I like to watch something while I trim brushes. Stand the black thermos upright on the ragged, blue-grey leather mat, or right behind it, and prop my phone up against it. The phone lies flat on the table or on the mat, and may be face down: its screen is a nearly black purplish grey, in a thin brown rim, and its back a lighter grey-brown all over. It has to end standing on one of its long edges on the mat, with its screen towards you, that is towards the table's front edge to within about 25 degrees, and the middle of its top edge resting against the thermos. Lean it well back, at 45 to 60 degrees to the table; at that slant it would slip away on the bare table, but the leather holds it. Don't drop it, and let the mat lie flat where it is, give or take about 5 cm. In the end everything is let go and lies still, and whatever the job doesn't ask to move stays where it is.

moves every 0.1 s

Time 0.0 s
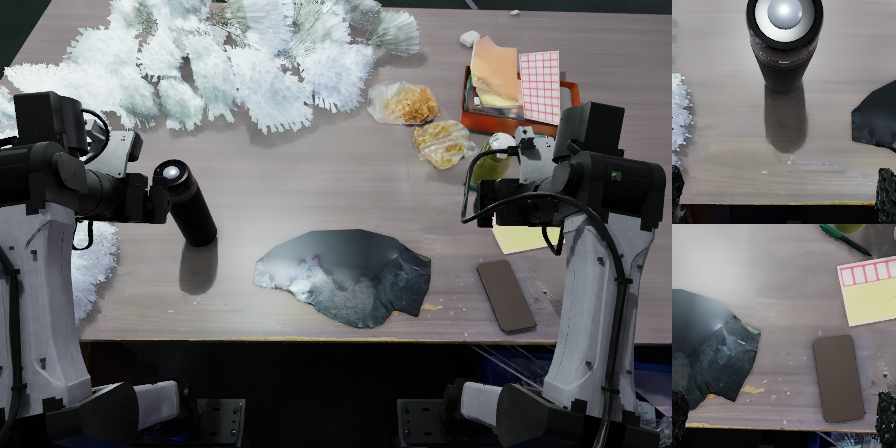C559 R572633343500588547600500501094 L427633345502588548600500497094

R504509500498498499500 L500501505501499500500
R509517499496496498500 L499502510501497500500
R517535497492494497500 L500505518501496500500
R525547496490493497500 L500508524502495500500
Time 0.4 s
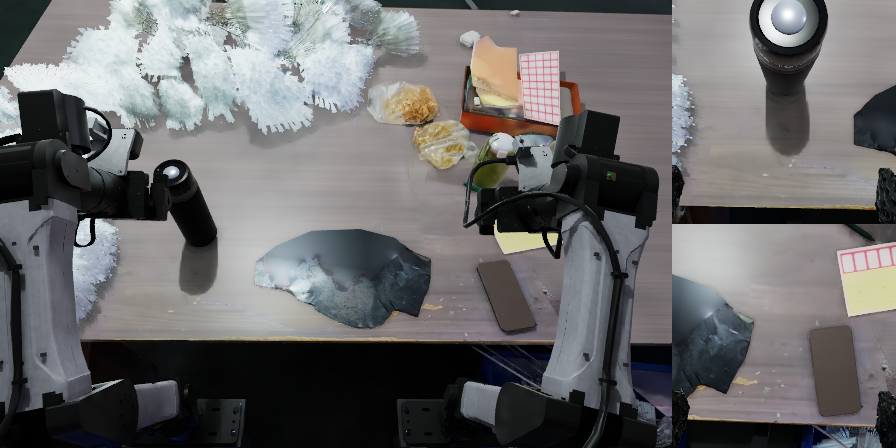C559 R575640342500591541600499502094 L427633347501588548600500499094

R532560494487492497500 L502510530502494500500
R535566495485490497500 L502511533502494500500
R536571495484490497500 L502511534502494500500
R537573494483490497500 L502511533502494500500
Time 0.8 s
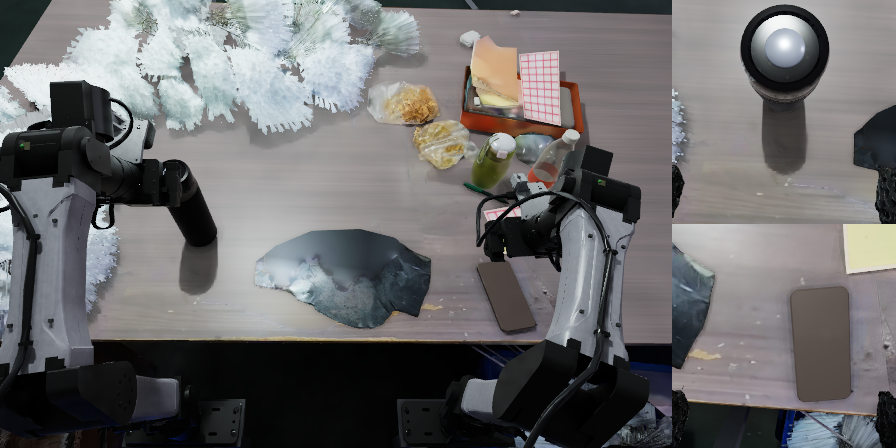C559 R584659339500597525600499507094 L428637355499588547600500501094

R536567492484491497500 L502510529502494500500
R535562491485492497500 L502509526502494500500
R528551491487493497500 L501507522502495500500
R522544491489494498500 L501506519502496500500
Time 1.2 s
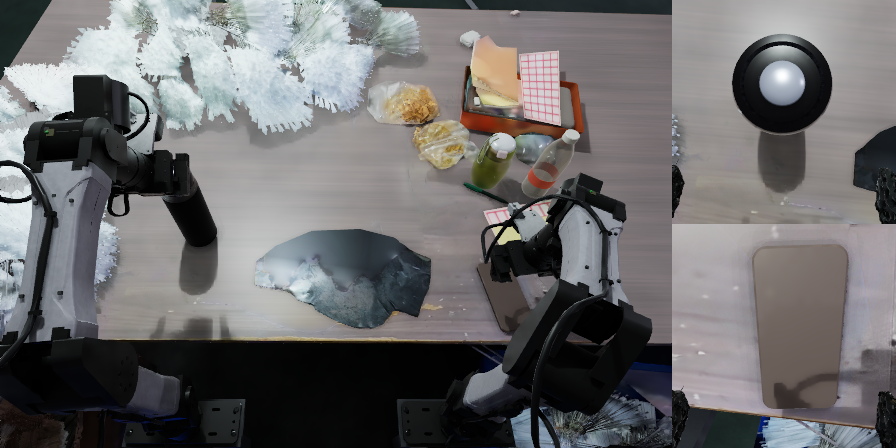C559 R595682336500600506599500513094 L428641362497589546600500505094

R515531492491496499500 L501504515502497500500
R510523491493497500500 L501503512501497500500
R505514492495498501500 L501501509
R502508492496498501500 L500500507
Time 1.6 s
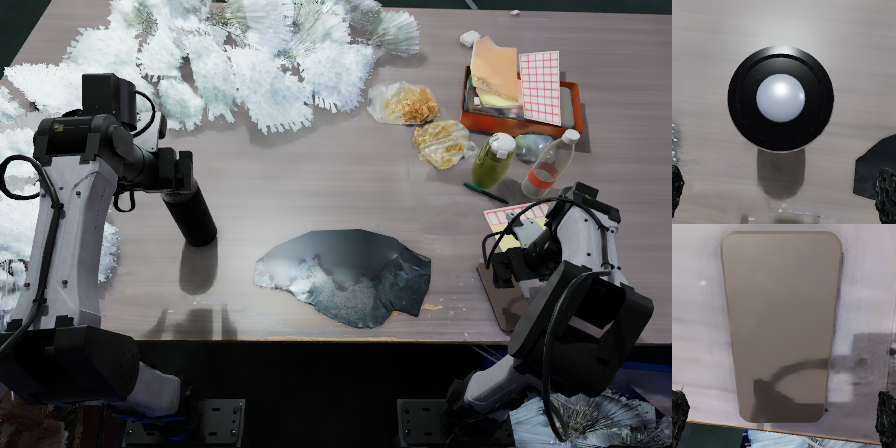C559 R598689336501600502599499515094 L429643365497589546600501507094

R500505492496499501500 L500498506
R499505492496499501500 L500496505
R499505491496499502500 L500496505
R498505492496499502500 L500496505
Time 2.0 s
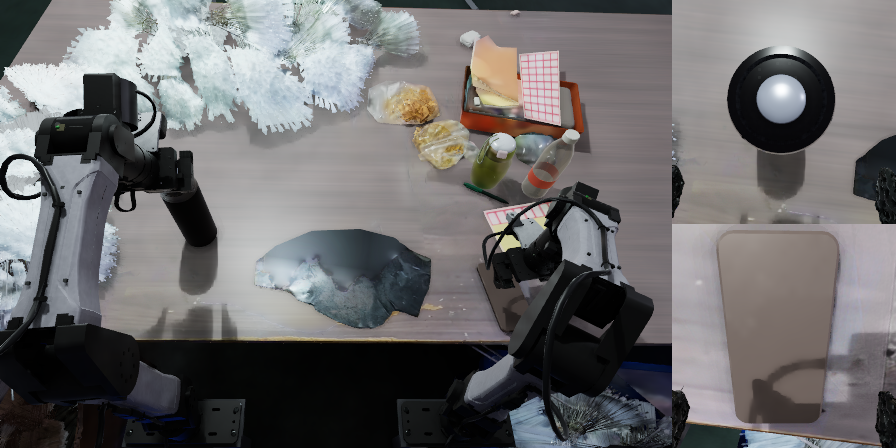C559 R599689336502600501599498516094 L428643365496589546600501507094

R498505492496500502500 L500496505
R498503493497500502500 L500496504
R498501494 L500496503
R498500495 L500496502
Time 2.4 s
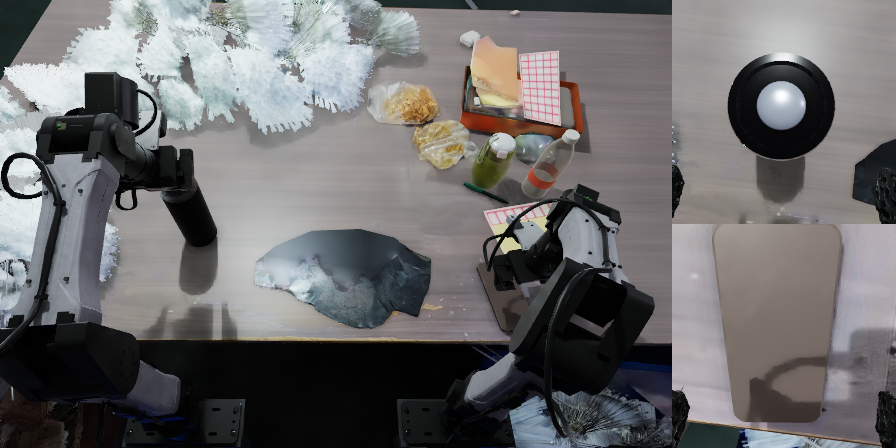C559 R599690335501600500599499516094 L428643366496588546600500508094

R497500496 L500497501
R497500497
R497500498
R498500499
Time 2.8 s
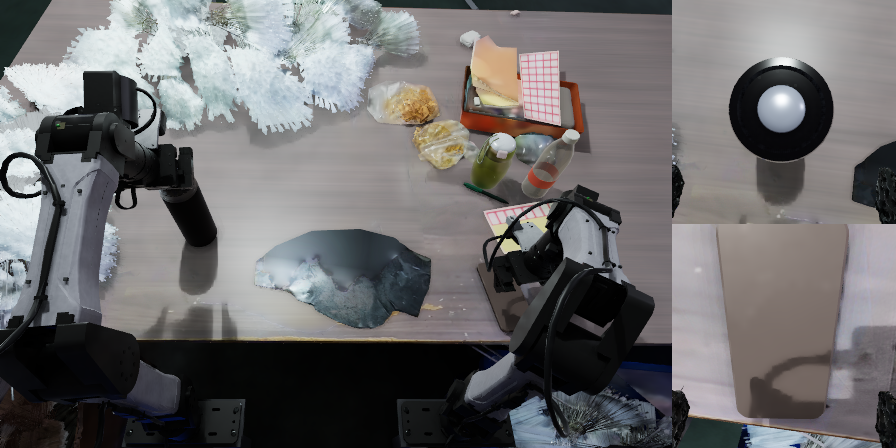C559 R599690334500600498599500516094 L428642366496588547600500508094

hold
hold
hold
R502509502501500499500 L500508509503500500500
R505519504503499498500 L499516518505500500500
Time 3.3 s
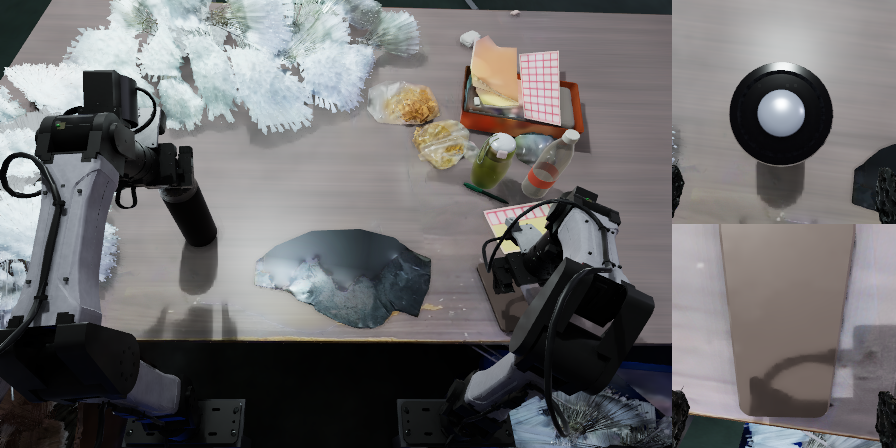C559 R598691333499600497599501516094 L428643367496587549600500508094

R506529504503499498500 L499533524504500500500
R509532507505500497500 L499545525
R510528509505500496500 L498549525500500500500
R510523510505500496500 L498548524
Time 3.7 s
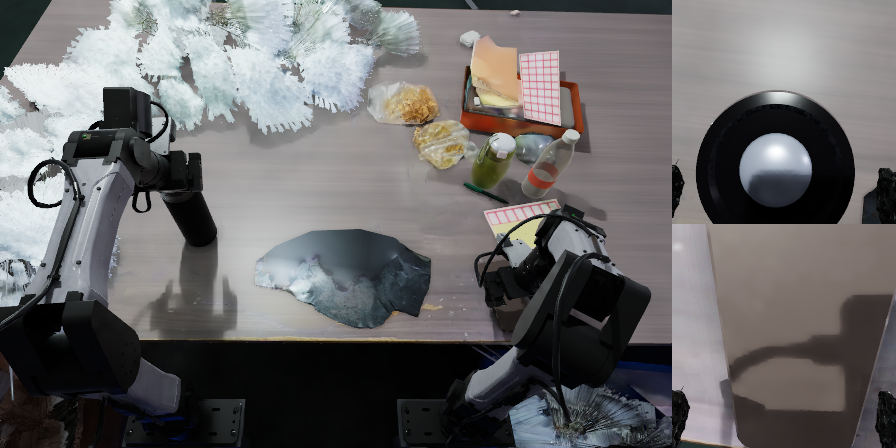C559 R597701330498600494599503516094 L428655374496587549600500508094

R509517511505500496500 L498540517498500500500
R507514509504500497500 L498533510
R507508509504500497500 L498521505
R506504509504500498500 L498516500
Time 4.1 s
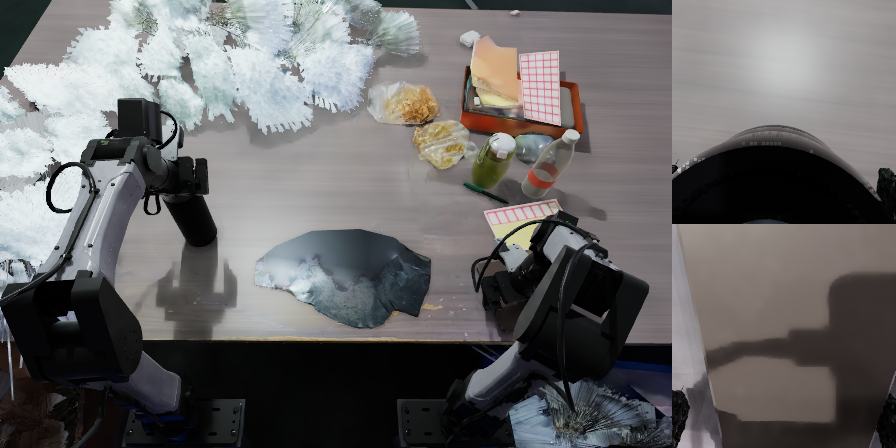C559 R597706330498600494599503516094 L428662378496587550600500508094

R507501510505500497500 L498511499
R507500509504500498500 L498512497497500500500
R506500508504500498500 L499513496496500500500
R506500508504500498500 L499513495496500500500
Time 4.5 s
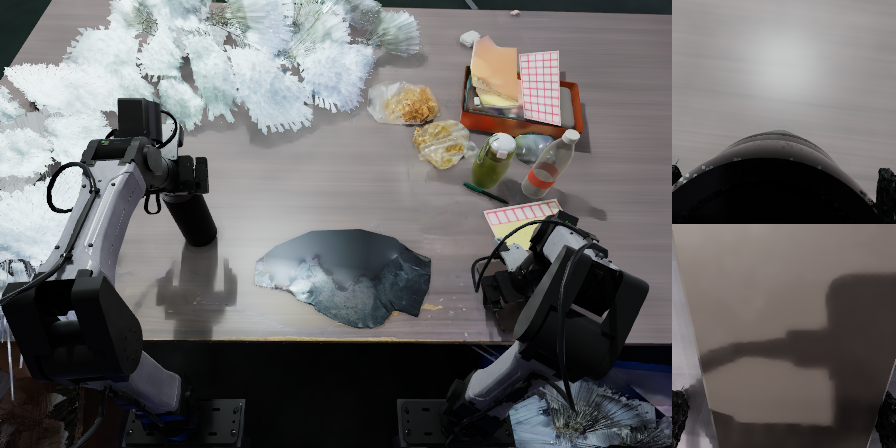C559 R598706331499600495599502516094 L428662378496587550600500508094

R505500508504500498500 L499512495496500500500
R504500506 L499508496
R502500503 L500504498
L500502498
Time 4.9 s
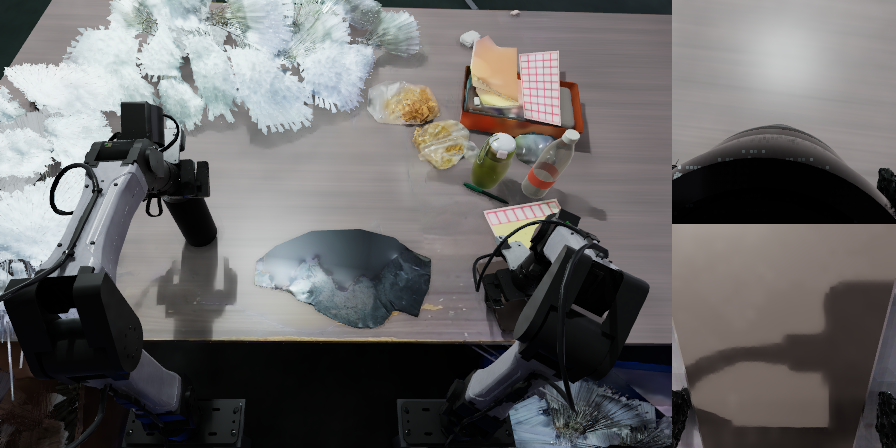C559 R599706333501600498599500516094 L428664378496588548600500508094

L500501498
hold
hold
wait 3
R499499501500500500460 L500500499500500500460
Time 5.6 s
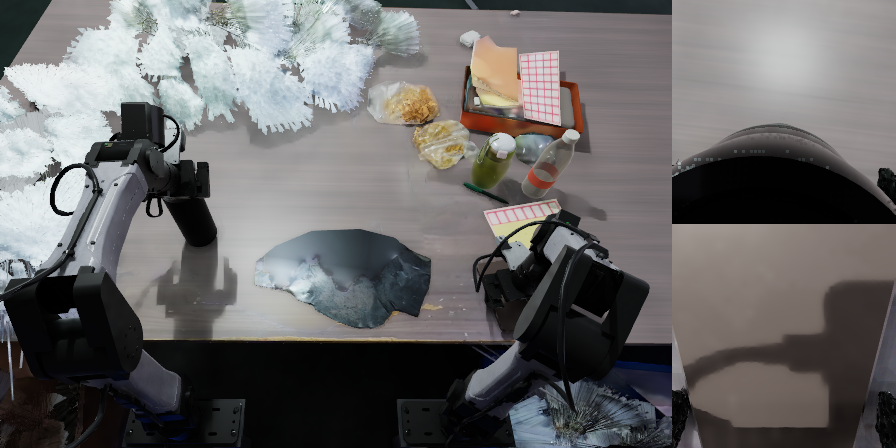C559 R599706333501600498599500516086 L428665378496588548600500508085

R499499500500500500460 L500500499500500500460
R500499500500500500460 L500500499500500500460
R499499501500500500460 L501500499500501500460
R499499501500500500460 L501500499500501500460
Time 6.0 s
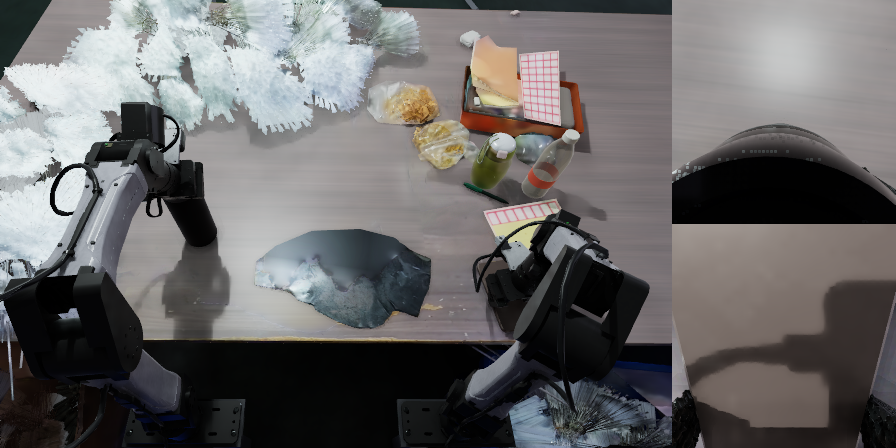C559 R599706333501600498599500516078 L428665378496588548600501508074

L501500499500501500460
R496488496498500502490 L500483501502500500490
R492477492497499504490 L500466503504500500490
R480462493498496508490 L509447505507503500490
R470448495500493512490 L519429509512505500490
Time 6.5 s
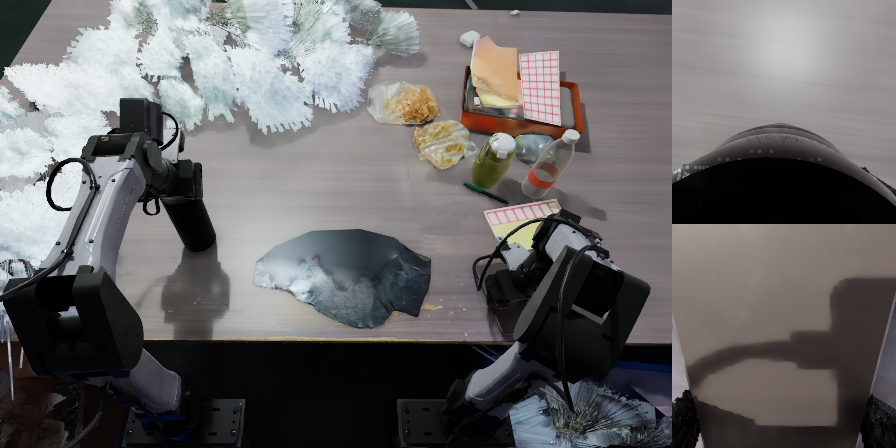C559 R596703330496600494598505517078 L428662375496590543600501508074

R454449499505487517490 L538432512516510500490
R438456499507483521490 L555444511517514499490
R419466494506478528490 L571460502514518498490
R409470491505476532490 L580464496513520497490
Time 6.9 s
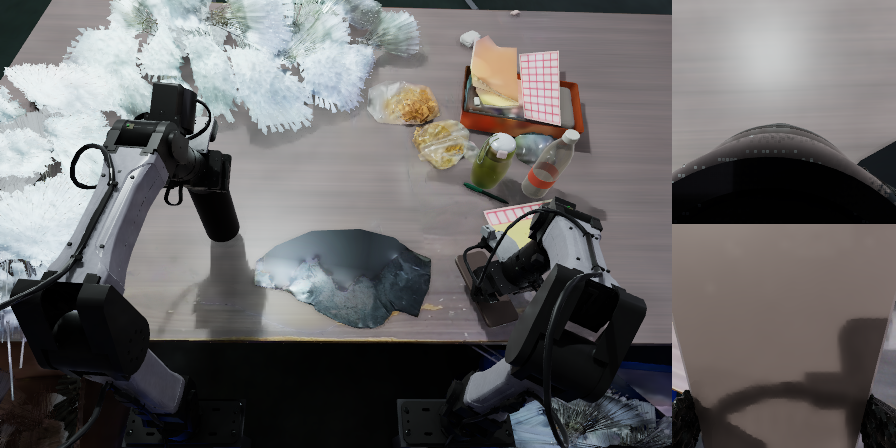C559 R581692331478598498592521534078 L447656376504589546599501489074

R405472488505475534490 L585463494513521496490
R403473485504475535490 L587463493513521495490
R403472485504476535490 L587463494513521494490
R404471485504477536490 L588463496513521493490
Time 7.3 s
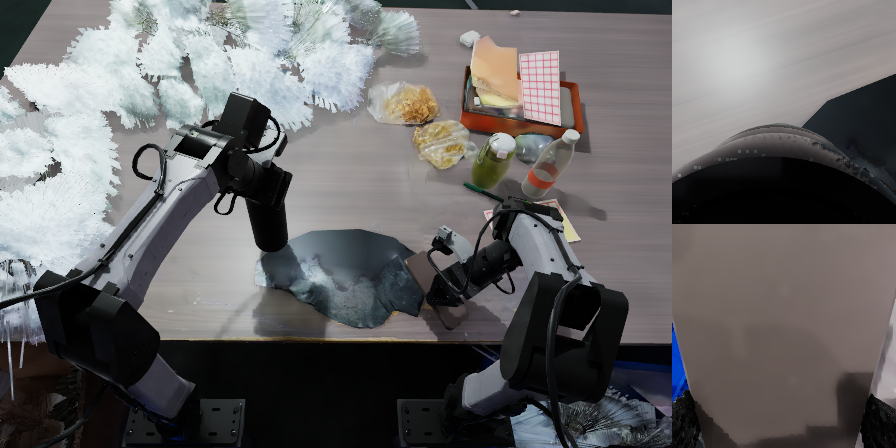C559 R554688328452587490569545557078 L476656369516589542592501462074

R411471485504479534490 L585463501512519493490
R417471485503481532490 L583463502512518492490
R431474486501484528490 L572463505512515491490
R441478487500487524490 L563462507513513490490
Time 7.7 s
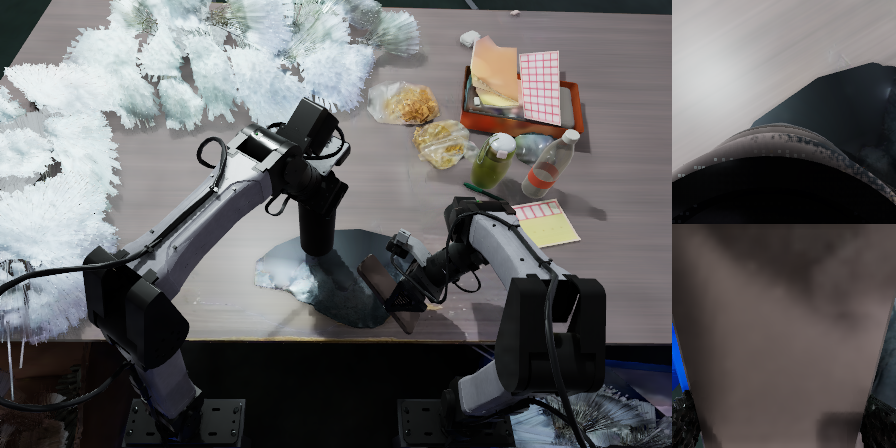C559 R531684324435573479541556572078 L500656366526589539582501443074

R458484490498491519490 L545473510513508489490
R468488491497493514490 L534483513513505489490
R480491495497496510490 L522488515512502490490
R486491497498498508490 L517491515511501490490
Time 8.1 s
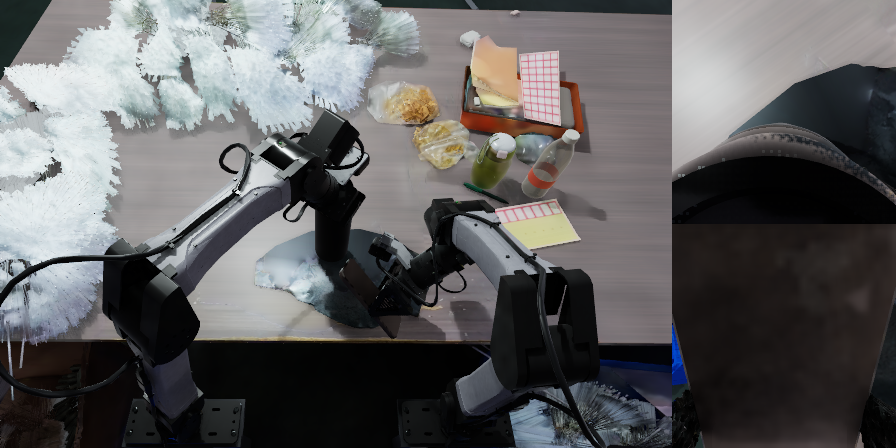C559 R524682322431567473531561573078 L506661365527589537579501439074

R490491499499500507490 L514485515511501490490
R491491499499500507490 L514481515512501490490
R491492499499500507490 L512481512509501492490
R491492499499500506490 L509489509506501494490
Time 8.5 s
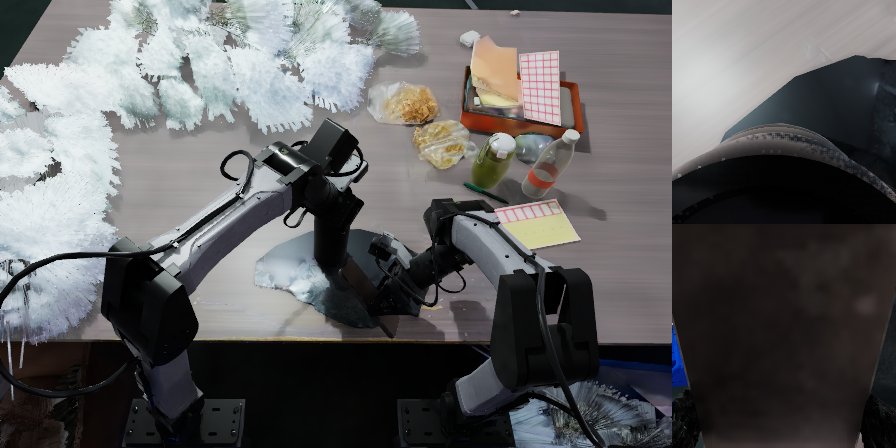C559 R523682322430566473529561573078 L506664364527589536579501439074

R493493499499500505490 L507496507504501496490
R495495498499500504490 L506502505502501498490
R497496499 L506502505502501498490
R499498499 L506501505502501497490
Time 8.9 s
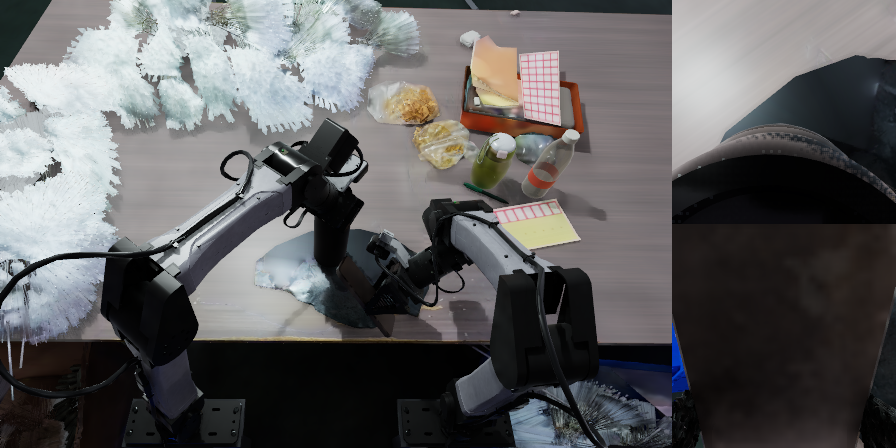C559 R521680322427563473527562574078 L506664364527589536579501439074

R500499498 L506501505502501497490
L506501505502501498490
R500499498 L507501504502501498490
L507501504502501498490
L506501505502501498490
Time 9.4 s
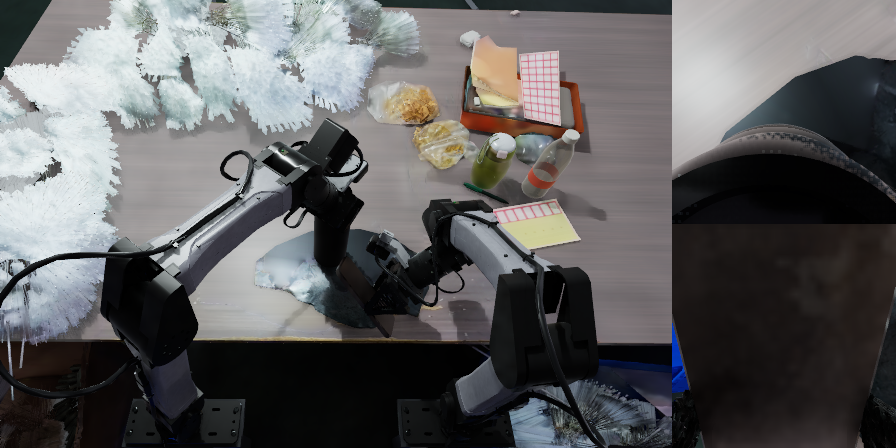C559 R521680321427562473526563573078 L506664364527589536579501439074

L505501505502501498490
L505501505502501498490
L506501504502501498490
L506501504502501498490
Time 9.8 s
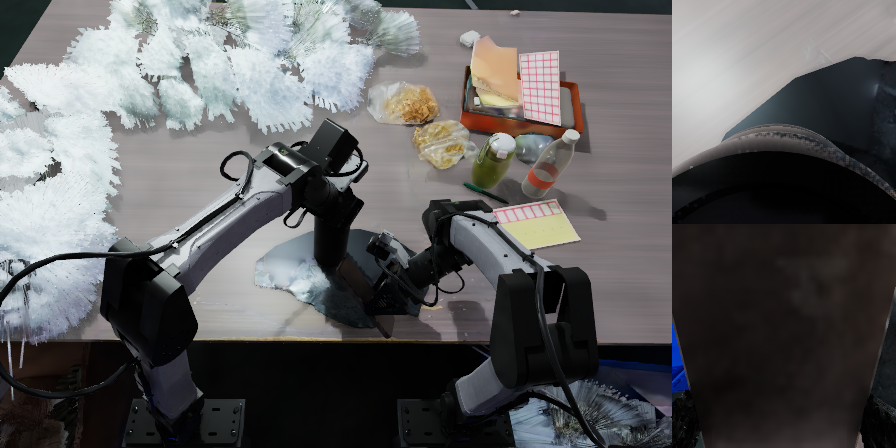C559 R521680321427562472526563573078 L506664365527589537579501439074

L505501504
L505501505
L505501505
L505501504
L505501504
L505502504
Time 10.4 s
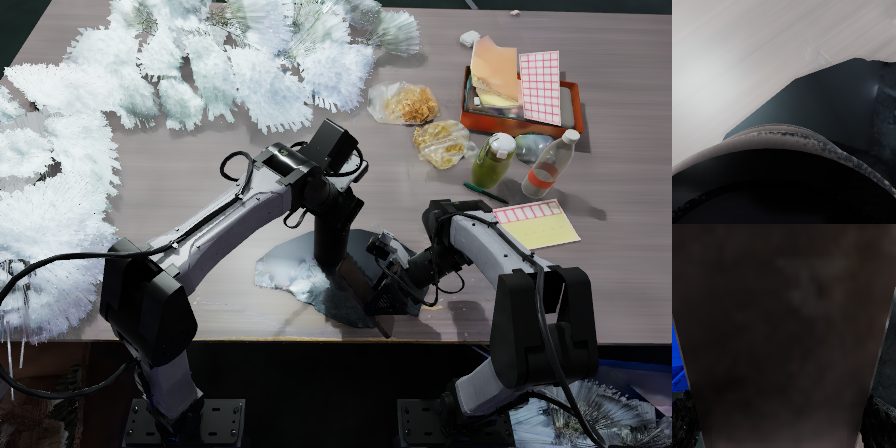C559 R521680321427562472526563573078 L506664365527589537579501439074

L505502504501501498521
L505502504501501498521
L505501503501501498519
L504498502
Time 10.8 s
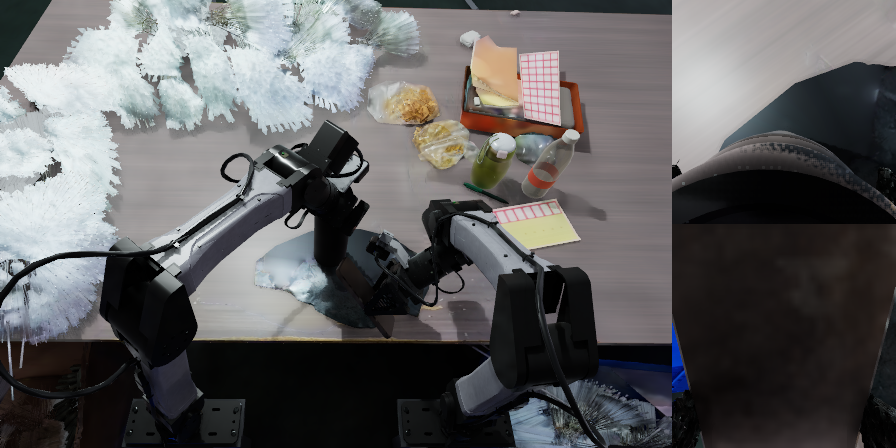C559 R521680321427562472526564573078 L507665365528588538579501438094

L503499501
hold
L495494491498500501500
L487488483497500502500
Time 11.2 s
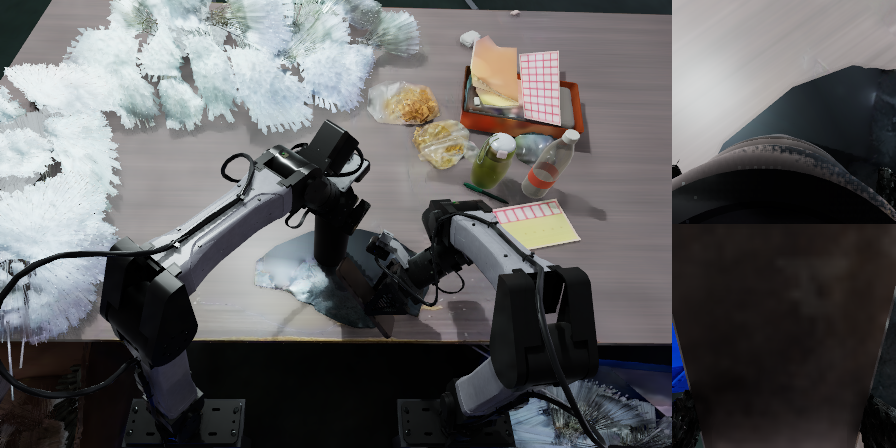C559 R521680321427562472527564572078 L507665366529588538578501438094

L478474471495497500500
L470460460494495498500
L471457455490488491493
L475462454486481485493
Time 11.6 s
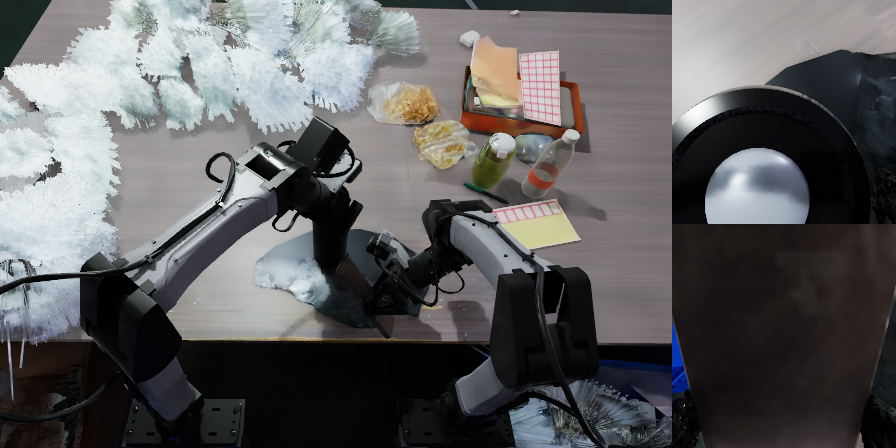C559 R521680321427562472527564572078 L503657358532588536581495441089

L480481454479475483488
L482497456473472482491
L483502458471470482487
L483499459471469480492
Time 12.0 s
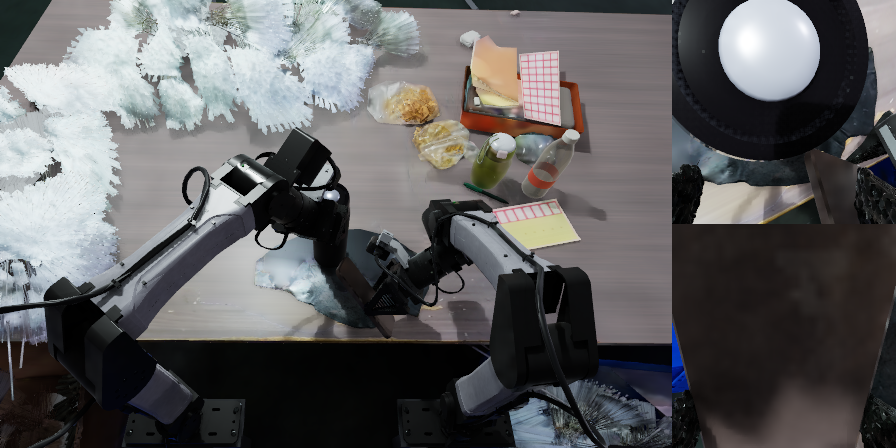C559 R521680321427562472527564572078 L501657349538589526588473462075

L484494459473469480488
L486491460474469479491
L488490465477471480489
L490491469479473481493
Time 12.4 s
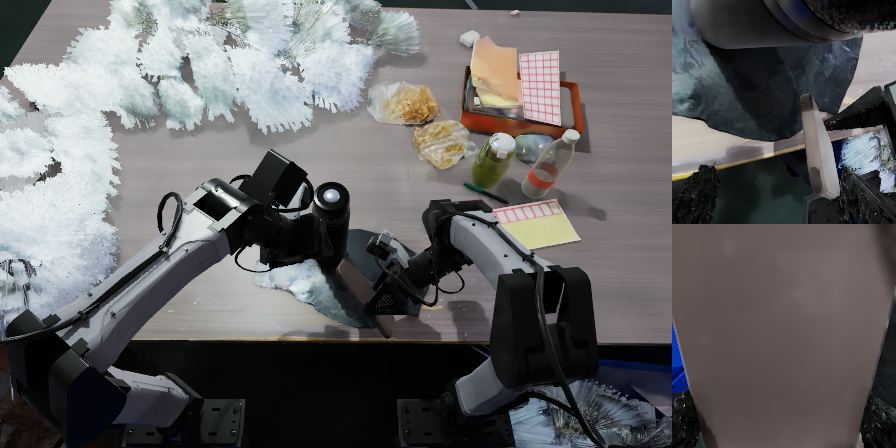C559 R521680321427562472527564572078 L496660336549586515587451501059

R491500503 L491492474483477484492
R481500506500502500490 L492492478486481486495
R477500505501501500490 L493491484490486489500
R479500506503501501490 L493491488493489492500
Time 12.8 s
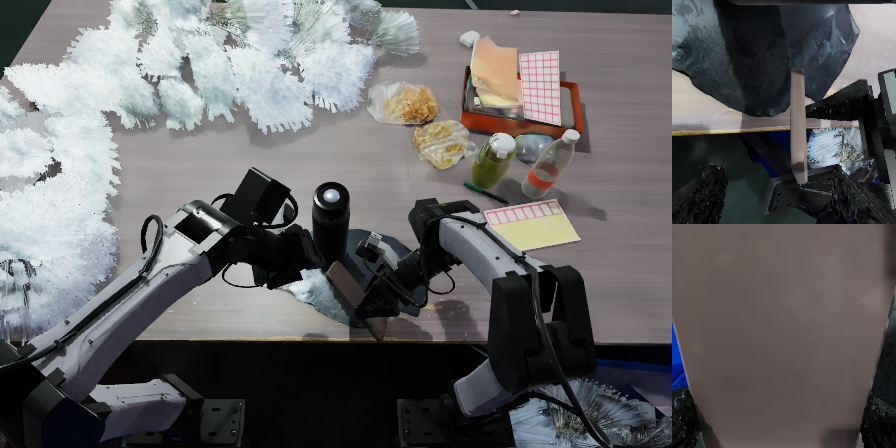C559 R516681320429563469527565571078 L495661330556582513579443522053

R487498507504502502490 L495491492496493494500
R493498508503502502490 L495491493498495496500
R496499507503502503490 L495490495499496497500
R496499507503502503490 L495490495500497497500
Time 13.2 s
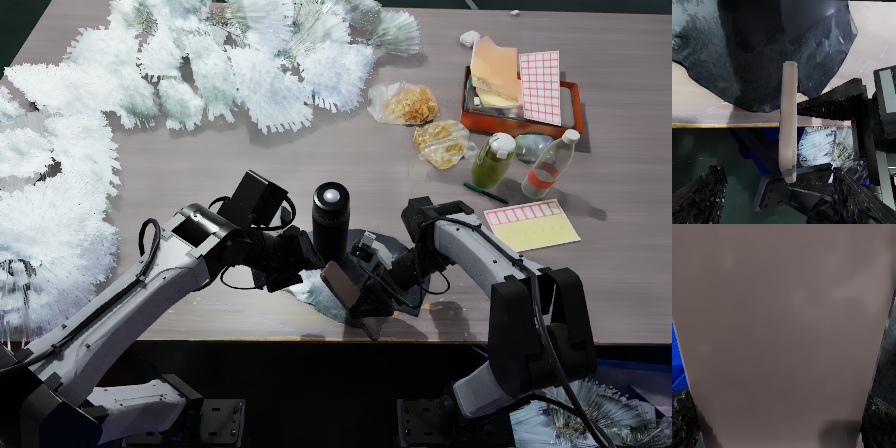C559 R515681320429564469528565571078 L495661329557581512577442525053

R496499507504501503490 L495490495500497498500
R496499507504501503490 L495490495500497498500
R497499505503501503490 L495492496
R498499503502500503490 L496496496
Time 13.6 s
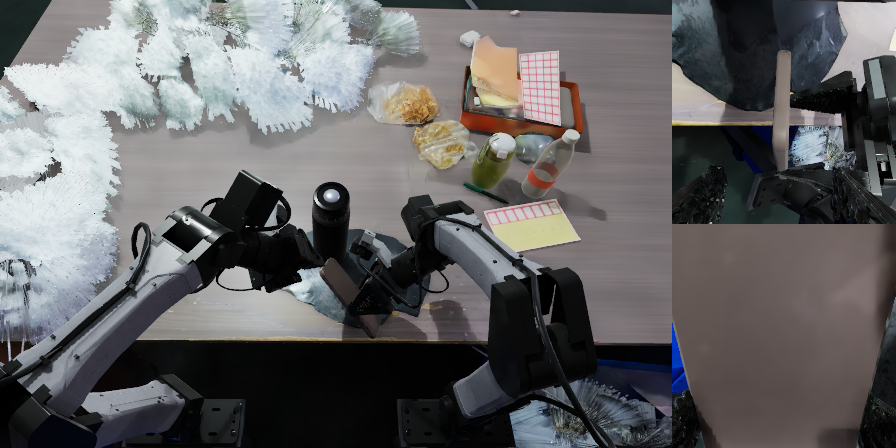C559 R514681321428564471528564572078 L494659329559580515575440526053

R498499501 L497501497
L498502497
L498502497
L499502498
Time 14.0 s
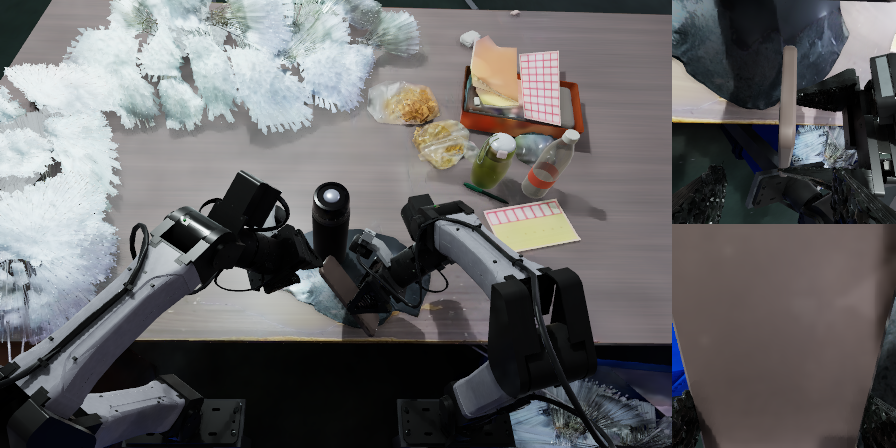C559 R513680322427562472527564572078 L493659328558580515575440527053

R501501498
R501501498
R501501498
R501501498
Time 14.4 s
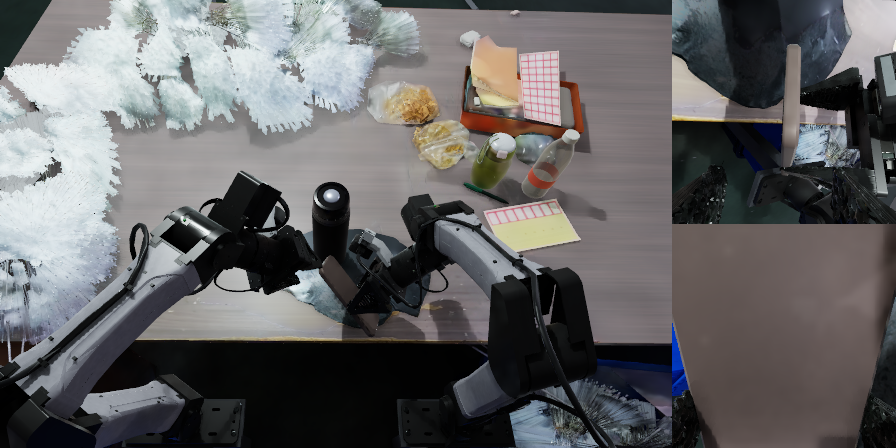C559 R513680322427562472526563573078 L493659328558580514575441528053

hold
hold
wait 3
L507503506503500498500
L514506511505500497500
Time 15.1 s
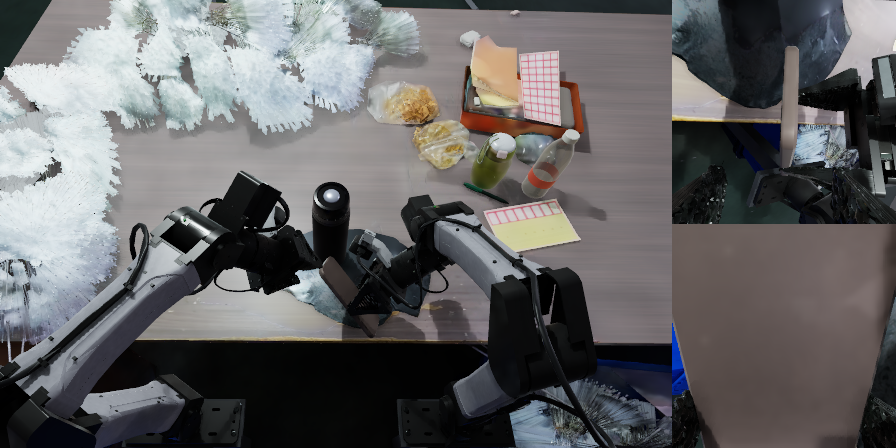C559 R513680321427562472526563573078 L494659328558580515575440528053

L523516515505500497494
L529524517505500497494
L528529516504500498490
L524528515504499499492
